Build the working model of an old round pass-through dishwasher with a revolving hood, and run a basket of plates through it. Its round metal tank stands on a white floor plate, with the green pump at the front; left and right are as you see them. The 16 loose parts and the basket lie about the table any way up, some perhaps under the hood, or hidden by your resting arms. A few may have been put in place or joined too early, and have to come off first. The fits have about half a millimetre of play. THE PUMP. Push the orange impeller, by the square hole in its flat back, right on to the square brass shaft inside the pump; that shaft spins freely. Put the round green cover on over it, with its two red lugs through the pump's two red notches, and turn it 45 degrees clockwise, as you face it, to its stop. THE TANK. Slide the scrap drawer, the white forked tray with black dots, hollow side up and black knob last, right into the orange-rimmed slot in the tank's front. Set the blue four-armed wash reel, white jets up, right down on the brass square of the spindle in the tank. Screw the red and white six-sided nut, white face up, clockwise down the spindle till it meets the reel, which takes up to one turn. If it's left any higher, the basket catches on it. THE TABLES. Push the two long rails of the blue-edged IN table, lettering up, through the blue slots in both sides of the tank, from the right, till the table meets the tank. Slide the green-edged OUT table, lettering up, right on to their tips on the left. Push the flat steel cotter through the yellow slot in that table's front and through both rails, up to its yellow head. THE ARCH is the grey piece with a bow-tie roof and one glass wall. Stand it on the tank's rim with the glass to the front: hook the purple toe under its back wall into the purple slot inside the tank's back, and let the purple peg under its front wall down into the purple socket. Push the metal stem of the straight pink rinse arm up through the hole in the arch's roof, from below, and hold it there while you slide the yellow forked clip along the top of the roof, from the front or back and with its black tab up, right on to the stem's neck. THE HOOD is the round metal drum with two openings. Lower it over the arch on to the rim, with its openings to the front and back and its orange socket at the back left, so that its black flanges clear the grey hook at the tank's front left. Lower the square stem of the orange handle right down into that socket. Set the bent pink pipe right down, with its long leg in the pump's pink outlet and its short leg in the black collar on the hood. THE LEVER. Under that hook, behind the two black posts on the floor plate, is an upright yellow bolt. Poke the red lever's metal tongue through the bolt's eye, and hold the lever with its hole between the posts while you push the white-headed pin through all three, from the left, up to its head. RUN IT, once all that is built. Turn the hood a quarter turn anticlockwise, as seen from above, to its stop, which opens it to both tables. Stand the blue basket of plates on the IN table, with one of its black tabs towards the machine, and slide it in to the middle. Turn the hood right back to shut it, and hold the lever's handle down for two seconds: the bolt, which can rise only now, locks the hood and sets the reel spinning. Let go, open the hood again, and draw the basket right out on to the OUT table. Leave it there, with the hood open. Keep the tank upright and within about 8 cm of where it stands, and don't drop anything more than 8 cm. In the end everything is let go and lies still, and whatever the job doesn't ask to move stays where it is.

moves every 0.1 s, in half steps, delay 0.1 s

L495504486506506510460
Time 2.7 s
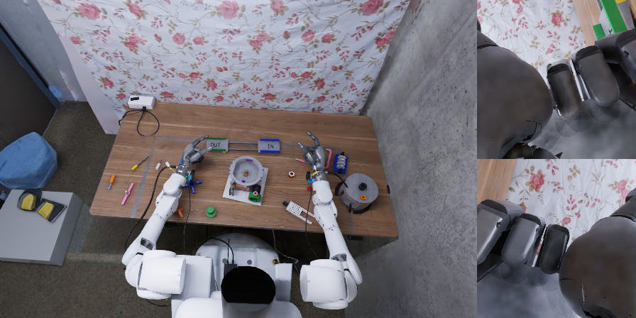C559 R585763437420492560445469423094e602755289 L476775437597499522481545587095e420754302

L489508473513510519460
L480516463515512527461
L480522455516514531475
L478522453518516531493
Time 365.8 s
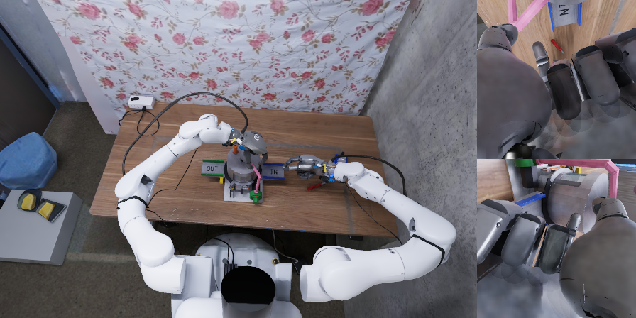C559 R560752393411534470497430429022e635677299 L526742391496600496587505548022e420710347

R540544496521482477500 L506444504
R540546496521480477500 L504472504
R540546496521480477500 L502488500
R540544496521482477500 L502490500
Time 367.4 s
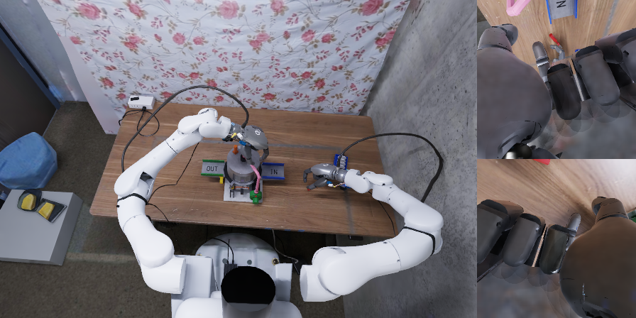C559 R591786391477595481520486403022e633681306 L526734391497600497588504548023e421707348

R522526497511490487500 L502496500
R518520497510492490500
R522524495511490487500
R520526495512490489500
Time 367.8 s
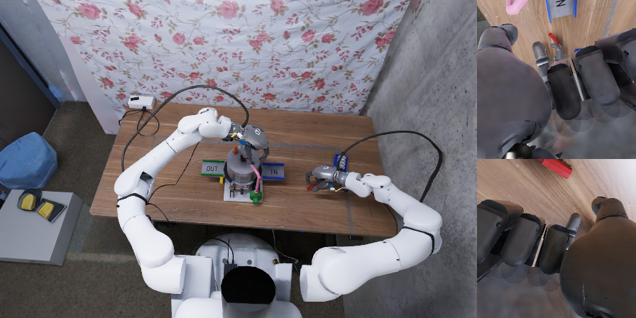C559 R596791391489599490528493404022e633682306 L526734391497600497588504548023e421707348

R516522495508492492500
R514518495506496492500
R512514497506496494500
R508512496506496496500
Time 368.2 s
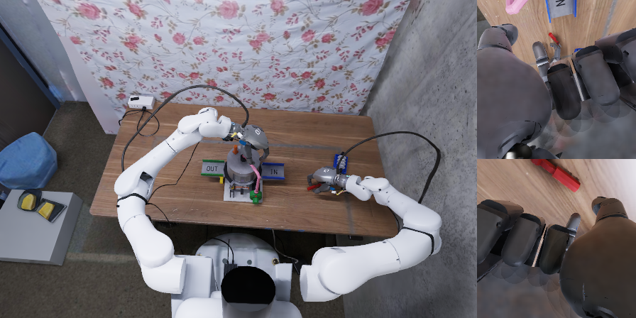C559 R599795391496600496533497406022e634682306 L526734391497600497588504548023e421707348

R512514497506496494500
R510516496506496494500
R508512494504496496500
R504508494
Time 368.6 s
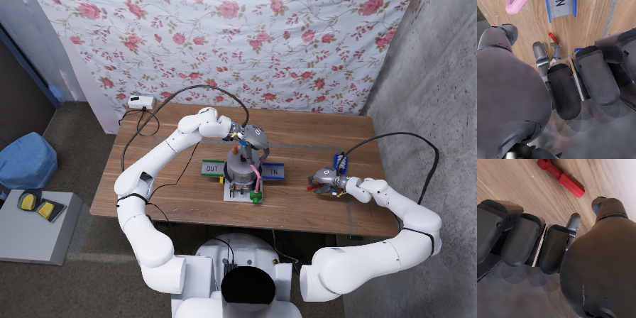C559 R601797391500600500536500407022e634683305 L527734391497600497588504548023e421707348

R502504496
R500504496
R500504496
R500504496
R502504496
R502504498
hold
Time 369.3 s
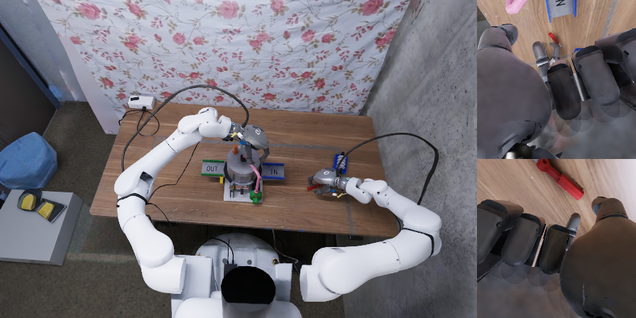C559 R601797390501600501537500407022e634683305 L527734391497600497588504548023e421707348

hold
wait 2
R497520516
R496542532
R499554530
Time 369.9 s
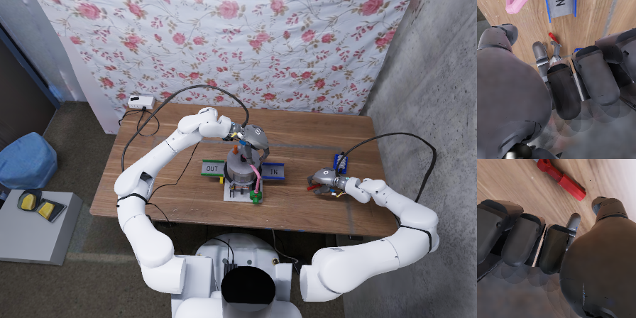C559 R601799392500600501536501407022e633684307 L527734391497600497588504548023e421707348

R503556520
R504548510
R504540502
R504522498
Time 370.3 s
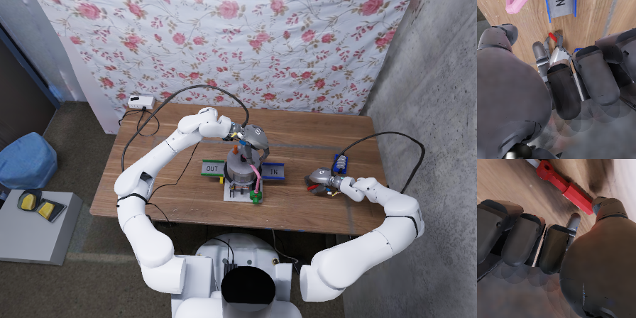C559 R600809397500600501537500407022e628689318 L527734391497600497588504548023e421707348

R502508498
R502504500498502500476
R502504500498502500476
R500502498500500500490
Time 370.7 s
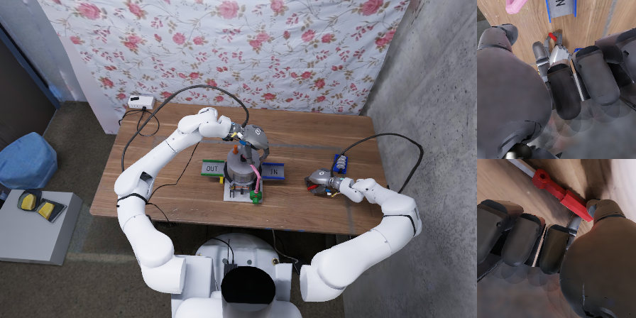C559 R601811397500600500536500407012e628691319 L527734391497600497588504548023e421707348

R500502498500500500490
R500502498500500500490
R502482498
R502464498
R500442502
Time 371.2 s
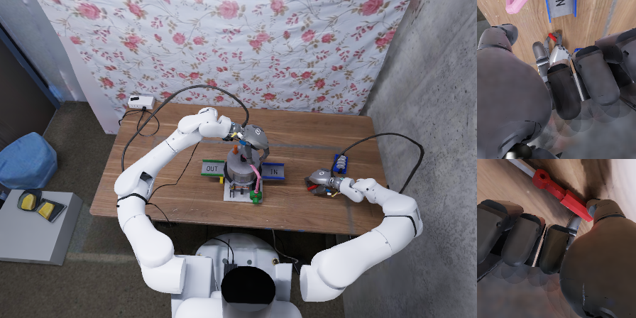C559 R601809396500600500536500407012e628689318 L527734391497600497588504548023e421707348

R498434502
R498456504
R498482504
R500500496
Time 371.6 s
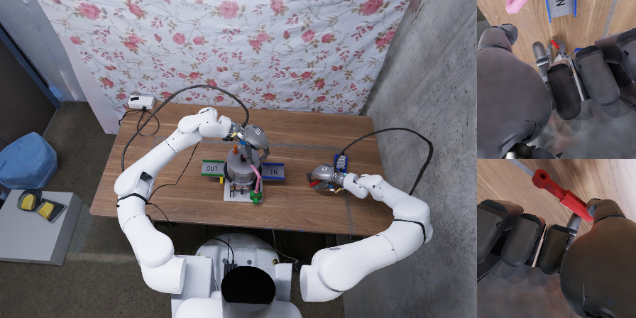C559 R601800397500600500536500407012e631684313 L527734391497600497588504548023e421707348

R500502496
hold
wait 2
R484484499490504506490 L498496494514502497500
R468470498481508513490 L495492486526504495500
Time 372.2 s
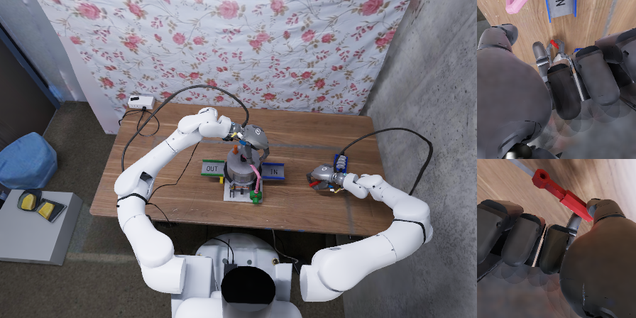C559 R600800396499600498535499406012e630684313 L527733391498600499588502548023e420707348

R454454504477510517490 L491492478532506494500
R448448506475512517490 L489496477536508494500
R468466504484506511490 L491498482522506495500
R466466502485506513490 L491500480520506495500
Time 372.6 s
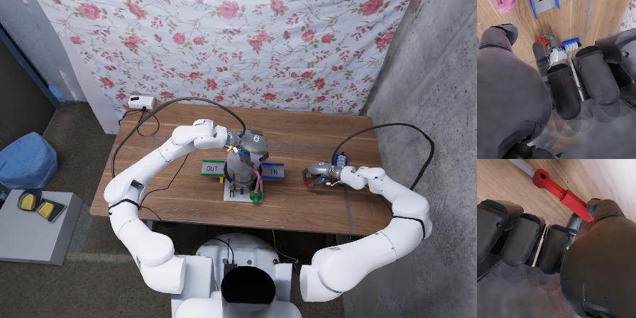C559 R591792396487598482528486405012e629682316 L526731388503598522589488543023e413709342

R456460498475512517490 L491496482530506495500
R468470504484506511490 L493500482520504497500
R468468504484506511490 L493500480522504497500
R456458498475512517490 L491496482532506494500
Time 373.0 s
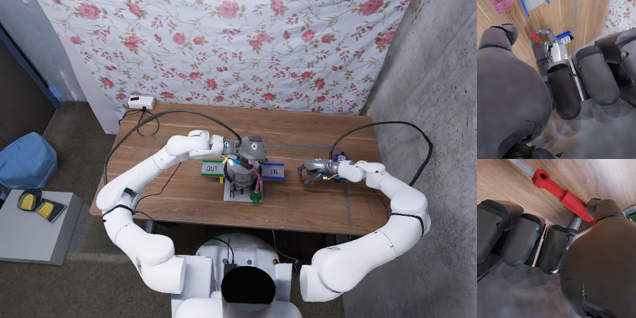C559 R584786396476592470524476406012e628680318 L525729386507592538590478537023e407710337

R466468502484506511490 L493500482520506497500
R466468502484506511490 L491502482520504497500
R454458498475512517490e498502504 L491496482532506494500
R466470502485506513490e500504502 L493500480520504497500
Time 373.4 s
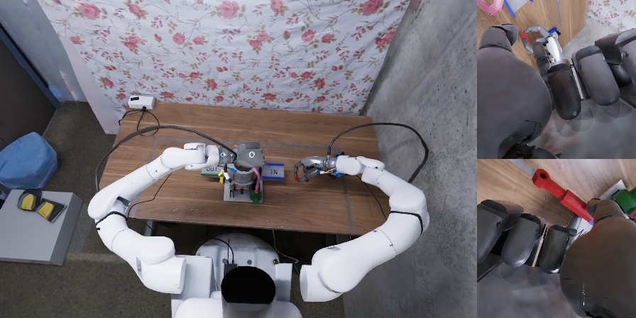C559 R576778395464583458520463409012e627679319 L524728383512582555590468528023e402712331

R466470502485506513490 L491502480520504497500
R456462496473512517490 L491496482532506494500
R466472498482506511490 L493502482520504497500
R466470500484506511490 L493504484514504497500
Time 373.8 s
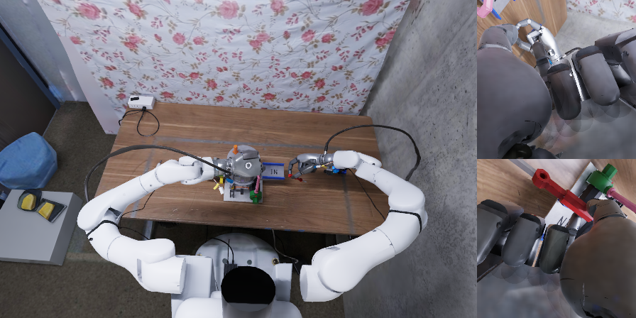C559 R569772395453572450518453414012e627679320 L523726380517571569590460518023e397712323

R454458500475512517490 L491498488524504495500
R464468500485506513490 L493504486516502499500
R464468500485506513490 L496510490
R454458498475512517490 L498504500
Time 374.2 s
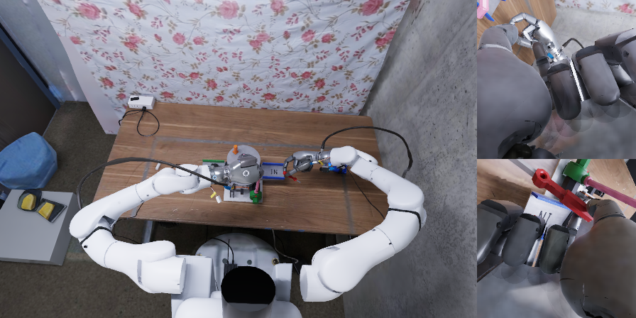C559 R562765395442559444518442420012e626678321 L522726377520561576589457511023e393711317

R464470498482506511490 L498504502e504514498
R464468498482506511490 L498504500e504514498
R454458498475510517490 L498504500
R464468498485506513490e500504500 L496506502
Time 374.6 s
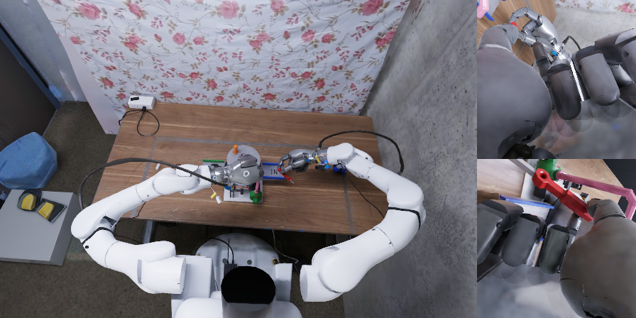C559 R554758395432543440519432429012e625677322 L522725377520561577590457511023e393713317

R464468498485506513490e502504498 L498506502
R454460498475512517490 L498506502
R466472496483506513490 L498506502
R464470496483506513490 L498506500
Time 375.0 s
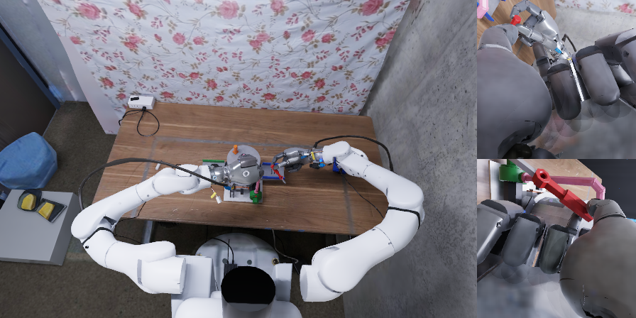C559 R546751394425527440523425438012e625677323 L522725377520561577589457511023e393713317

R454458498475512517490 L498506500
R464472494482506511490 L498504500
R464468496482506511490 L498504500
R456458500477510517490 L498504500
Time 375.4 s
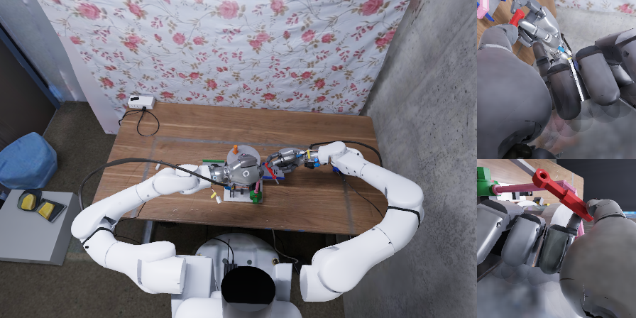C559 R539745394419510443527419448012e624676323 L522726377520561577589457511023e393713317

R464468496485506513490 L498504500
R470474495486506509490 L498504500
R470472497482506511490
R470470497484506511490
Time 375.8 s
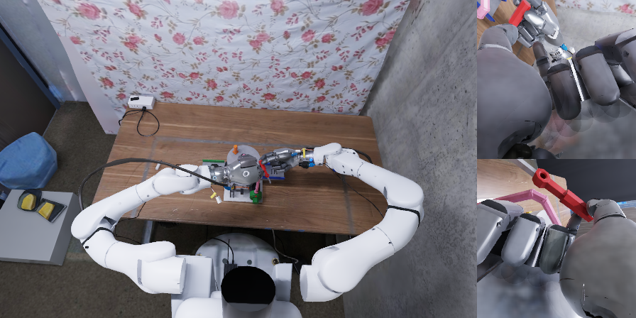C559 R532739394415495447531415458012e624676323 L522726377520561576590457511023e393713317

R474478499488504509490e502508498
R480482497490504506491e504508498 Le504510500
R484484501492504506491 Le504510500
R486488497494502506491
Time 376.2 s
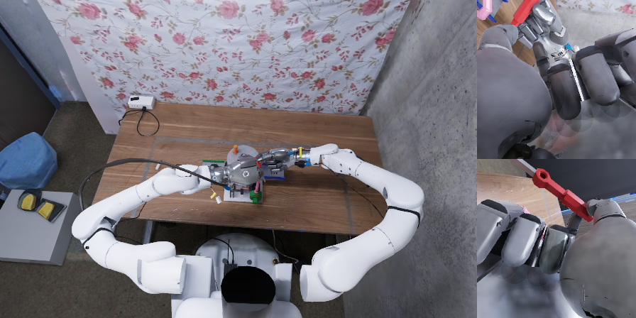C559 R527734394414486451535414464012e624676323 L522726377520562576590457511023e393714317

R488490499494502504491
R488492499494502504491
R488490499494502504491
R488492499494502504491
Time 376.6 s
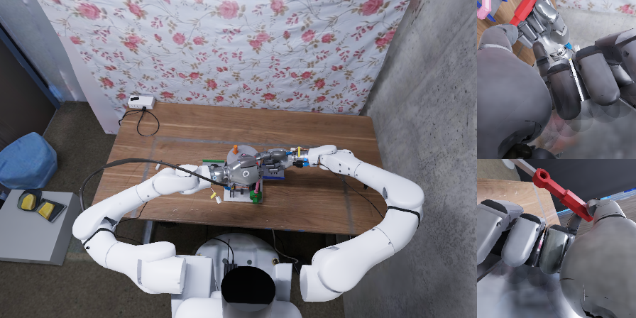C559 R525732394414481454537413467012e624676323 L522726377520561576590457511023e394714317

R492496498
R496498498
hold
hold
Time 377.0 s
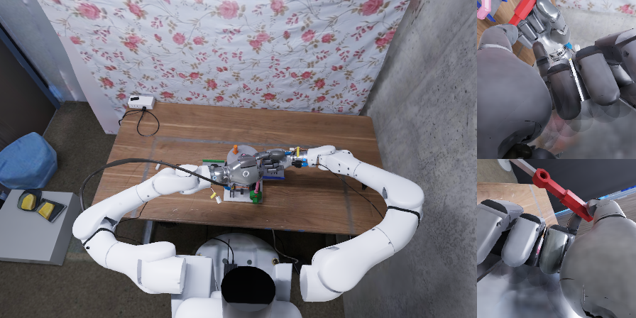C559 R524731393413479455538413468012e624676323 L522726377520561576590457511023e394715317

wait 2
L505514518498502500500
L508524532
L508524532498502498500
L509518524
L507516520
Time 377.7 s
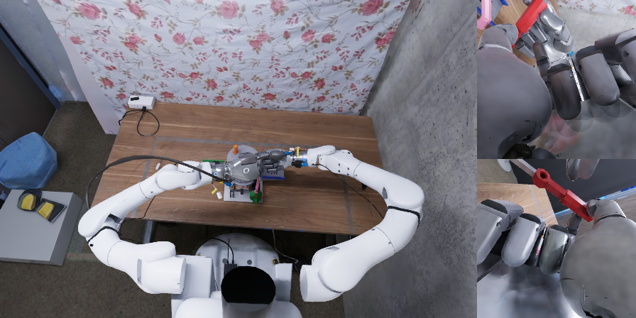C559 R524731393413478455538413468012e624676323 L523730383521562576590457510023e396717319

L507512516
L505508512
L504506510
L504506510
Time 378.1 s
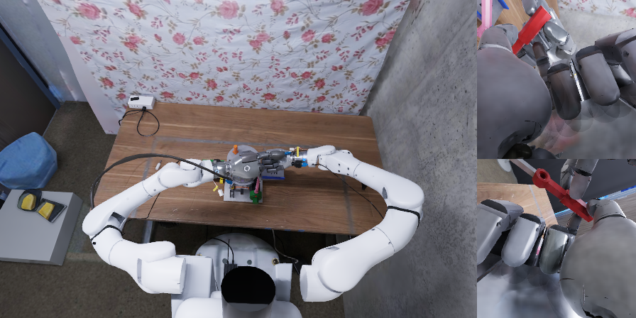C559 R524731393414478455538413468012e624676323 L523733386521562575590457511023e398719321

L504506510
L504506510
L504504508
L504500502
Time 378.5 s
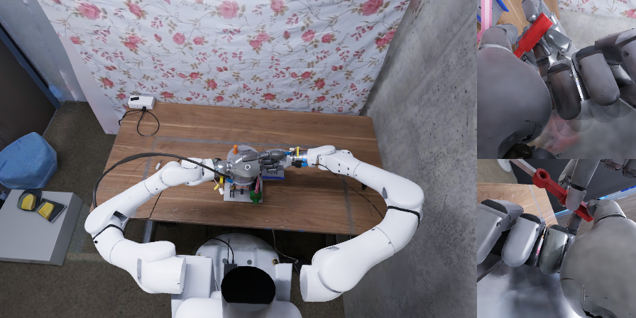C559 R524731393414478455538413468012e624676323 L524735388521562575590457511023e399720321

hold
L502498500500502500475
L502498500500502500475
L500498500502500500491
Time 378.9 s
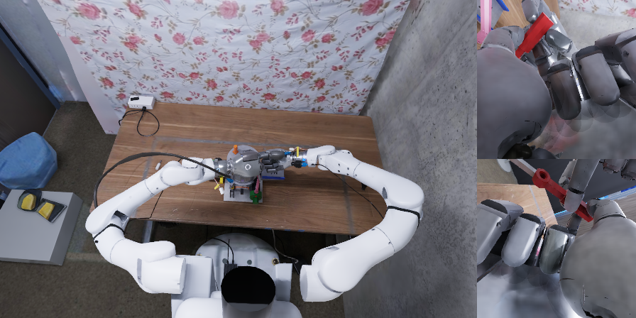C559 R524731393414478455538413468012e624676323 L524735388522562575590457510012e399720322

L500498500502500500491
L500498500500500500491
hold
hold
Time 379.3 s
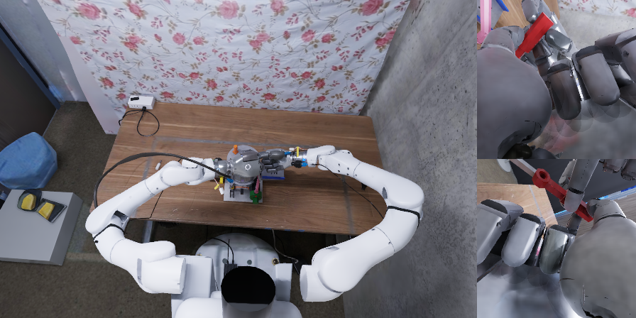C559 R524731393414478455538413468012e624676323 L524735388522562575590457510012e399720322

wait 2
R502502500500500500518
R502502500500500500518
R500502500500500500511
hold
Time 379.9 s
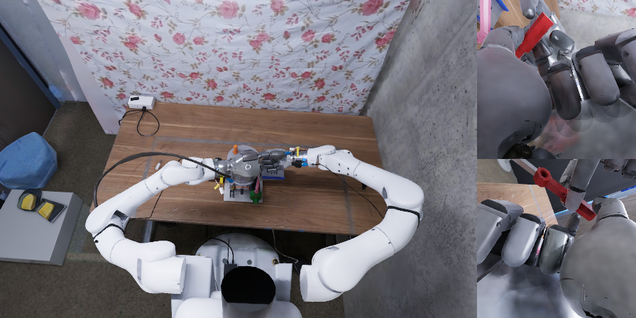C559 R524731393414479455538413468024e624676323 L524735388522562575590457510012e399720322

hold
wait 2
R516504509
R531508517
R535510520
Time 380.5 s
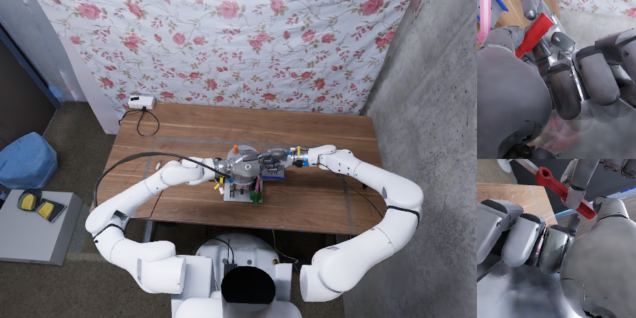C559 R526732394414478454539414468025e624677324 L524735388521562575590457510012e399720322

R521508511
R516506509
R516506507
R516506509
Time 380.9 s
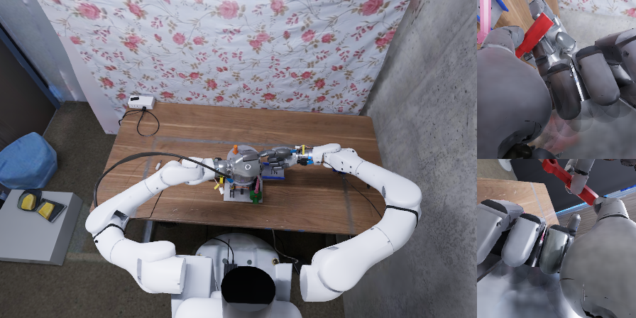C559 R531733397414478454539414468025e624678324 L524735388521562575590457510012e399720322

R514506507
R512506507
R512504507
R512504507
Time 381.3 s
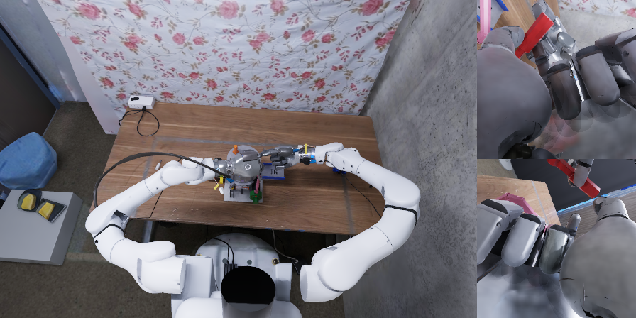C559 R533734398414478455539413468025e623678325 L524735388521562575590457510012e399720322

R508502506
R504502502
hold
hold
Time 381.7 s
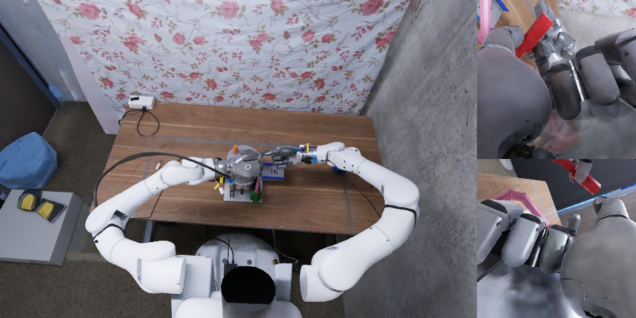C559 R535734399414478455538413468025e623678325 L524735388521562575590457510012e399720322

hold
R500496498512502497500 L498502500507500512491
R500494496526504495500 L494502498511500525491
R500486494534506494500 L498500494516500531491
R498484492536504494500 L500498496518500533491
R498482490536504494500 L500500494518500535491
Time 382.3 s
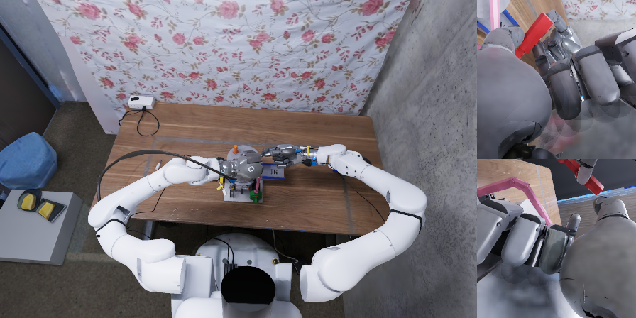C559 R535734398412491454533419451025e627679320 L522736389509559580596473509012e402717328

R498484492536506494500 L500498494518500537491
R498484492536506494500 L502498494518502537491
R498484490536504494500 L502498494518502535491
R498484492532504494500 L500500494518502535491
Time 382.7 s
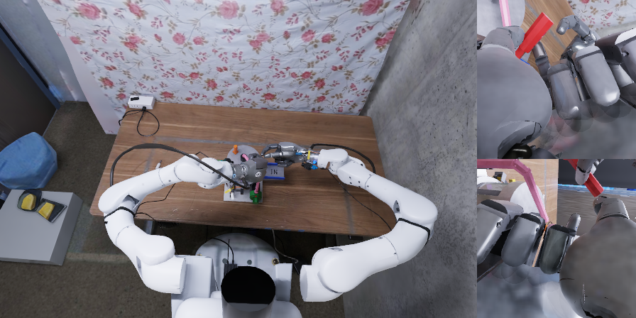C559 R535732397410508457527434430025e631679312 L521737388493549587600499509012e410713338

R498486494530504495500 L502502494518502535491
R498490496516502497500 L502502496516502533491
R498492498 L502502496514500531491
R500496500 L502502498509500518491
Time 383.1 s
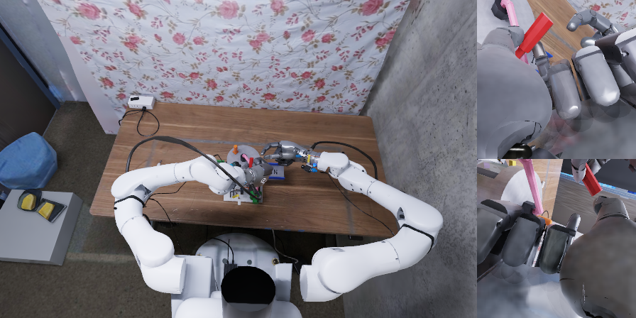C559 R535730396410518461524445420025e633680308 L520737388483537591598519510012e418709346

L504502498
hold
hold
hold
